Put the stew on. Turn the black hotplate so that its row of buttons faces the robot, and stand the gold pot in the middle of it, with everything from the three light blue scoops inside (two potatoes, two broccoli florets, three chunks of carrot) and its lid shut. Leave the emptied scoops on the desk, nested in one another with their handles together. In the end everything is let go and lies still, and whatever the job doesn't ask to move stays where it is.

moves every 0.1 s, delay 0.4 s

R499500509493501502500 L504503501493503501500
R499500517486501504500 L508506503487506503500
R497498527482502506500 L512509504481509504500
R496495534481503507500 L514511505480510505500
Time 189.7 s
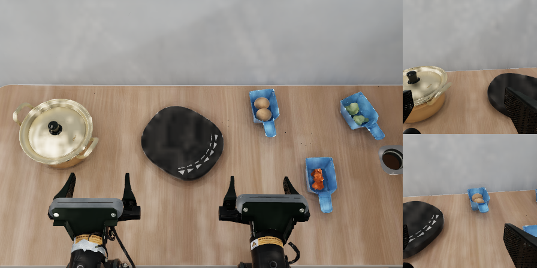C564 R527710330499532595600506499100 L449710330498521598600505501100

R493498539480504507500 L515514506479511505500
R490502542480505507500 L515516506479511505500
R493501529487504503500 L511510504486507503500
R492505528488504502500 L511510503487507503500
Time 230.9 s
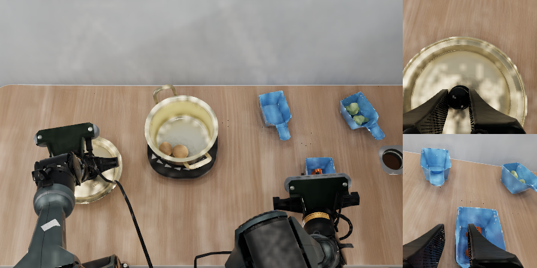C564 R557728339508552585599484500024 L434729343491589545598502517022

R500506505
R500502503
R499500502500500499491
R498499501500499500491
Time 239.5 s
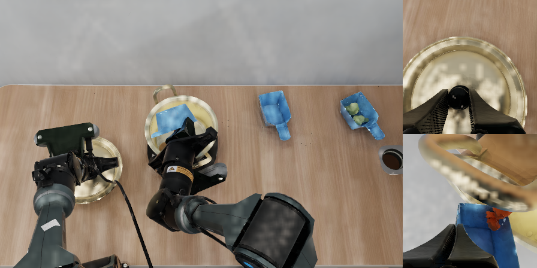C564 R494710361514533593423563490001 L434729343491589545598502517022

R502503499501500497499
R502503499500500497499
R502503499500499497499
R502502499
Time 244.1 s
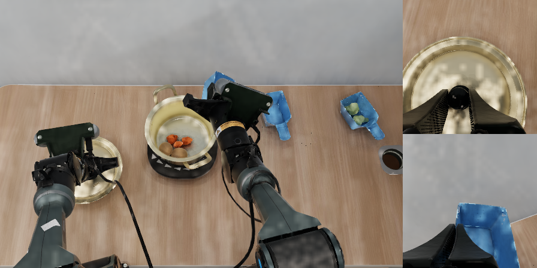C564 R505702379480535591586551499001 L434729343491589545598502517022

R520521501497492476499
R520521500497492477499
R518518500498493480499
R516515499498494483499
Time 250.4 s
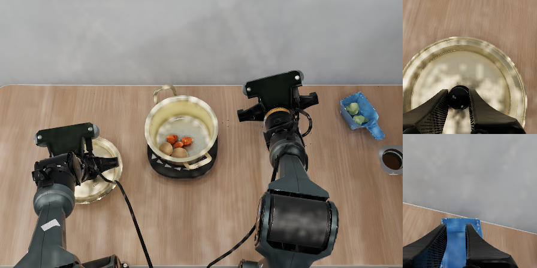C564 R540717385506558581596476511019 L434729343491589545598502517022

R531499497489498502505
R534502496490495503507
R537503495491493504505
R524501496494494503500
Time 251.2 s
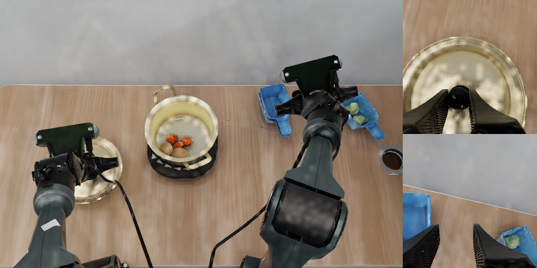C564 R562716382509576564596477514034 L434729343491589545598502517022

R532507491500490506505
R533507491500489507500
R533508490501488507500
R532508489502488508500
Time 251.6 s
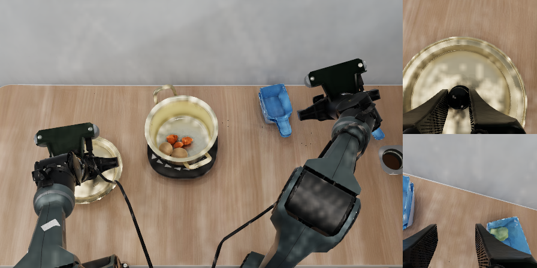C564 R572719380500579561596483522041 L434729343491589545598502517022

R529508488502488507500
R519504492502491506500
R514502494503492505500
R512501495503493504500
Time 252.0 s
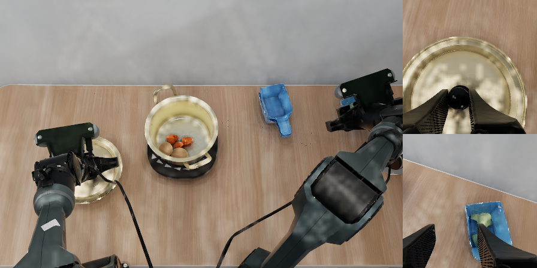C564 R585724375488579560595490531043 L434729343491589545598502517022

R511501495503493504500
R510501495503494504500
R508500496503495503500
R505498497503496503500
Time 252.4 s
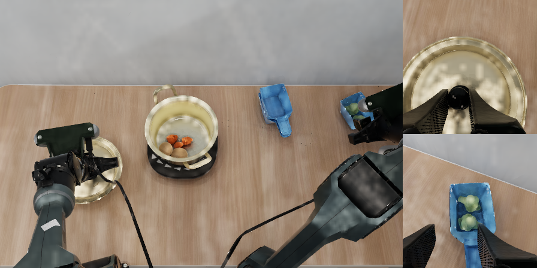C564 R592727372481578560593494537043 L434729343491589545598502517022

R504497498503496503500
R504497499502496503500
R504497499502496503500
R503497499502496502500
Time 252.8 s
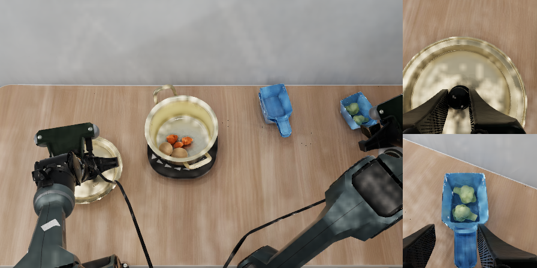C564 R596729370476576560591496541043 L434729343491589545598502517022

R501496499502496502500
R499496500502497501500
R497495500
R497495501
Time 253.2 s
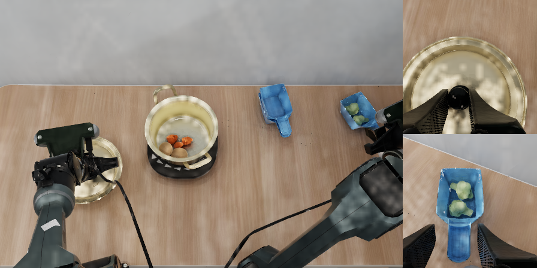C564 R599730369473575561590498543043 L434729343491589545598502517022

R497495501
R497495501
R497495501
R499496501
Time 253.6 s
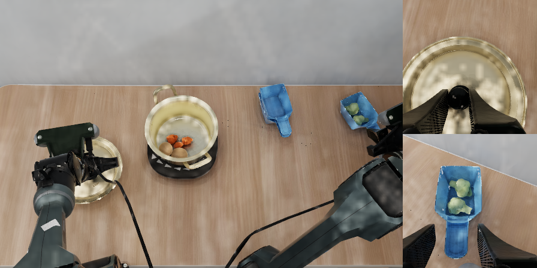C564 R599730369472574561590498544043 L434729343491589545598502517022

R500497501
R500498501
hold
hold
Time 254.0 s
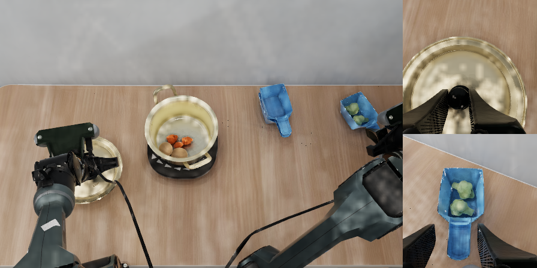C564 R598729369471574561589498545043 L434729343491589545598502517022

R501508502
R501517504500502500500
R501520503
R501520502
R499515500
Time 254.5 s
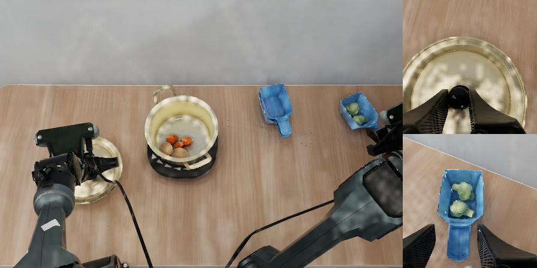C564 R598729369470573561589498545043 L434729343491589545598502517022

R499510500
R498506500499500501492
R498505500499500501492
R498505500499500501460
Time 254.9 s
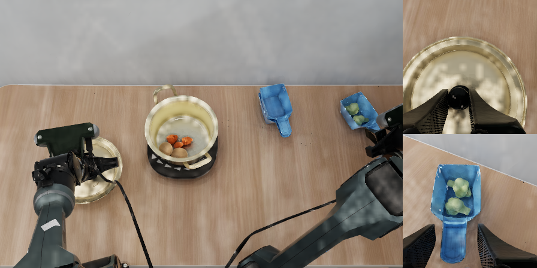C564 R599733370472573562590497544043 L434729343491589545598502517022

R498504500499500501463
R499504499499500501476
R499504499499501501476
R499503499499501500476
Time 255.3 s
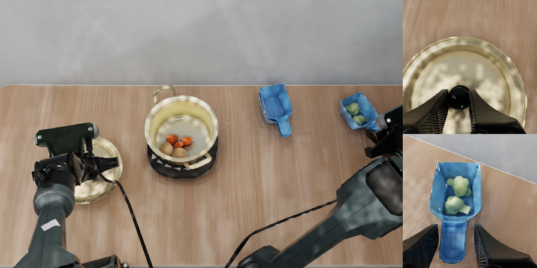C564 R599733370472573562590497544031 L434729343491589545598502517022

R499499499
R499494499
R499484499
R499474499
R498475499
R499480501
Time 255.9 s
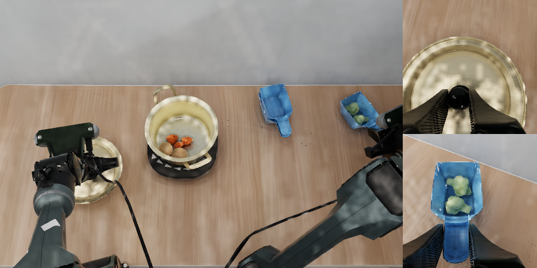C564 R599734370472573562590498543025 L434729343491589545598502517022

R500486501
R500489501
R500490501
R500490502
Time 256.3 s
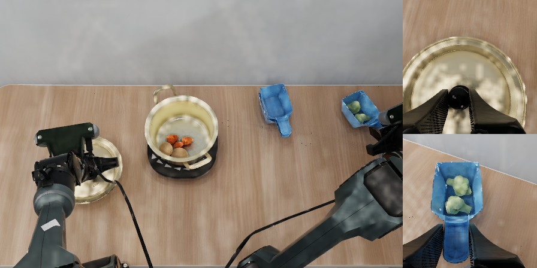C564 R599730369471573562591500542025 L434729343491589545598502517022

R500491501
R500494501
R500497501
hold
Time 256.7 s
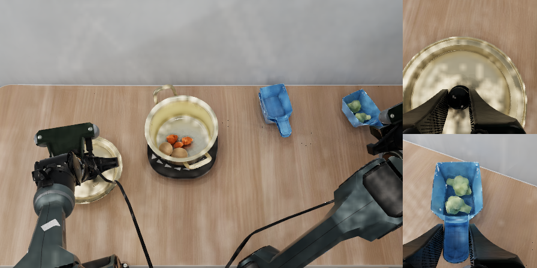C564 R599729369471573562591500542025 L434729343491589545598502517022

hold
hold
hold
R485490501501496496490
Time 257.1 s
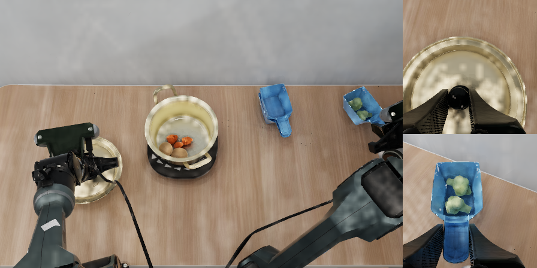C564 R599727369472573562590498543025 L434729343491589545598502517022

R470480503501492492490
R454471503501488487490
R446469504502486483490
R451474502502488484490
R458479501502490486490
R464483500502492487490
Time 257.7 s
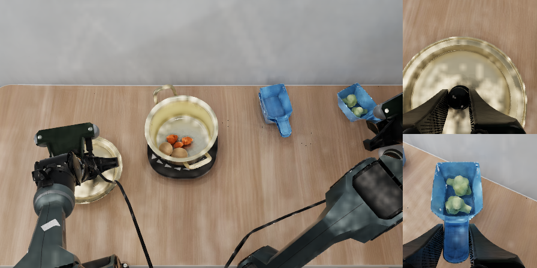C564 R593722370472574561588493548025 L434729343491589545598502517022

R477491499501495491490
R477492499502495491490
R472491499502494489490
R466488499503492487490
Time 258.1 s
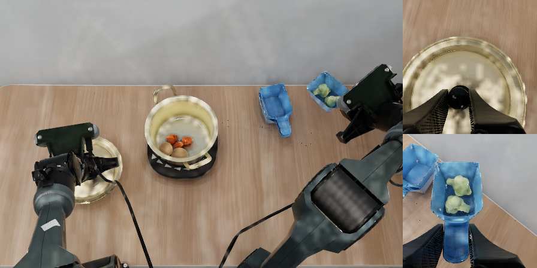C564 R574711371476577559576477561025 L434729343491589545598502517022

R476492499502494491490
R476494498503495491490
R471494498504494490490
R468494498504494488490
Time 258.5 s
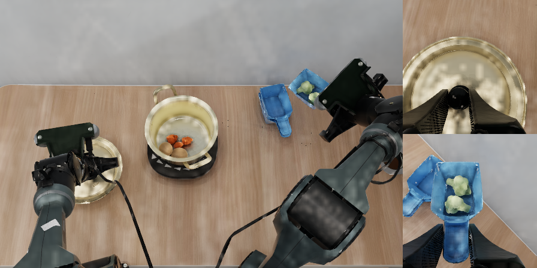C564 R566707371479578559568468566025 L434729343491589545598502517022

R464493498505493488490
R464494497506492487490
R468496497506493488490
R468497497507493488490
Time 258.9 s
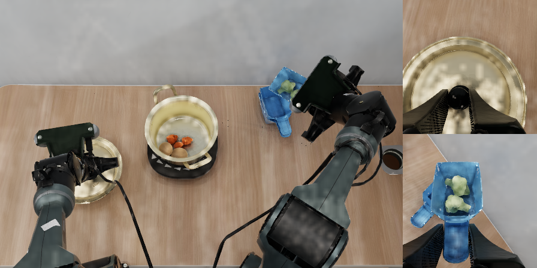C564 R553702371483578560555457571025 L434729343491589545598502517022

R467497497508492487490
R472498498507493489490
R471498497508492489490
R468498496510491488490
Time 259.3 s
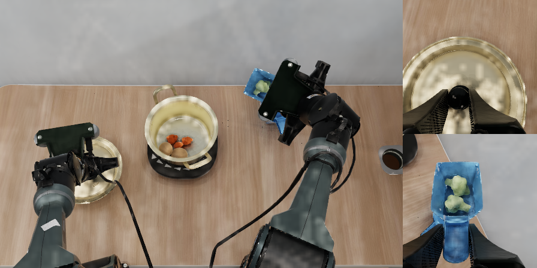C564 R541700370486576563542447574025 L434729343491589545598502517022

R477499498509493491490
R478500498510492491490
R475500498512490489490
R470500497514488488490
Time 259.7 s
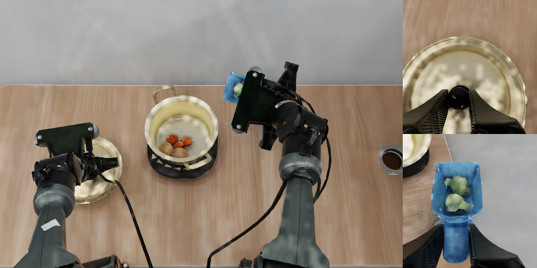C564 R530699368487573567526437573025 L434729343491589545598502517022

R470500497515487487490
R474500498516486488490
R475500499516485488490
R478501499516485489490
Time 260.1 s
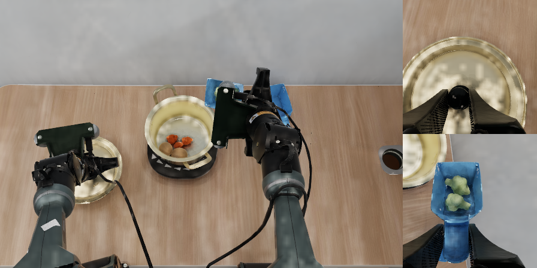C564 R520699366486567573509428569025 L434729343491589545598502517022

R479501499517485489490
R482500499517484489490
R483500499517484489490
R485499499517483488490
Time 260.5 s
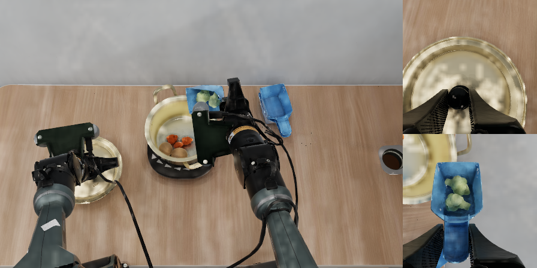C564 R511700364483559579487419557025 L434729343491589545598502517022

R486499498517482489490
R486500497516482490490
R486501496515482491490
R487503495514482491490
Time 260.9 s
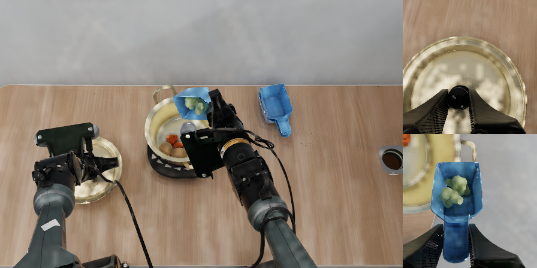C564 R505701363476548584468414540025 L434729343491589545598502517022

R488504494514482490490
R488503493514481490490
R488503492514481490490
R488503491514481490490
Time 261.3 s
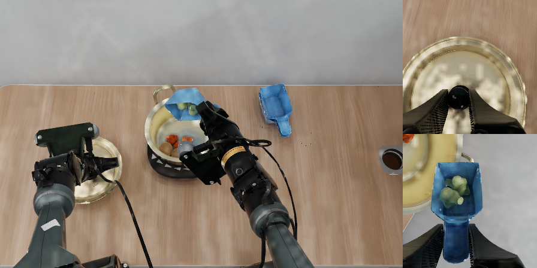C564 R502701363465537586450415516025 L434729343491589545598502517022

R488503490514481490490
R489503489514481491490
R490503489514481491490
R490503488513481492490
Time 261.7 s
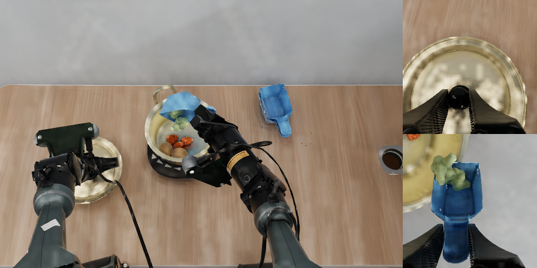C564 R499701361453529583439421492025 L434729343491589545598502517022

R491503487513482492490
R493502490509487495490
R494501490510487496490
R495501490511486496490
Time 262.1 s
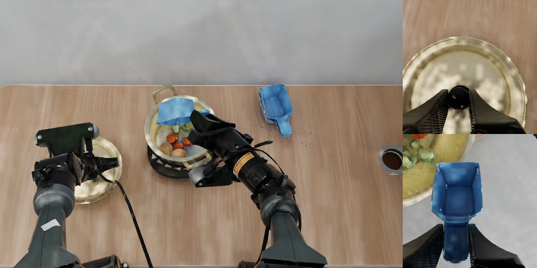C564 R497701359440523577433433468025 L434729343491589545598502517022

R496500492509488497490
R496499495505492499490
R497498497502496501490
R499499499501498502490
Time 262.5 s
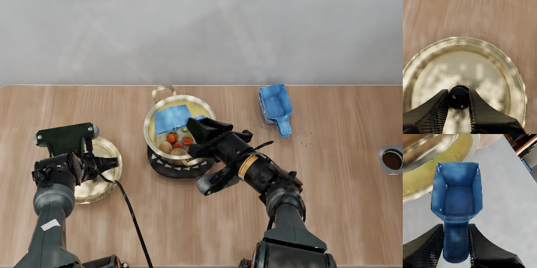C564 R495702356431520569434443450025 L434729343491589545598502517022

hold
hold
hold
hold
